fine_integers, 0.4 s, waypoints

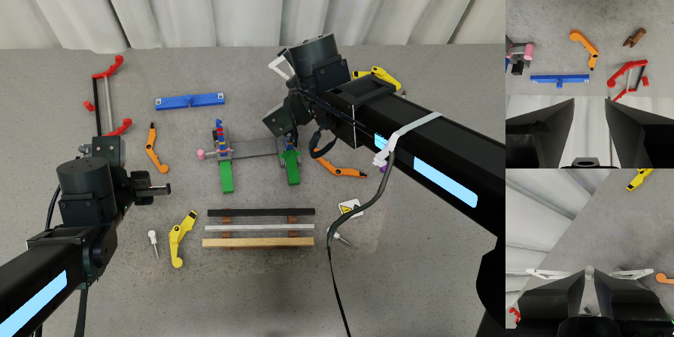R 530 -105 206, 68 -5 -73, -61 -60 -52, 10. L 398 238 151, 69 -2 -73, 3 100 0, 30. Camera 148 36 761, 37 -4 -93, -9 -100 0
53028,-10515,20620,-23885,12310,-9666,1017,39795,23785,15145,284,23848,-160,2951

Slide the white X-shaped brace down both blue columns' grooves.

51394,-6187,23542,-27341,6224,-10504,0,39801,23811,15166,258,23844,-154,2872
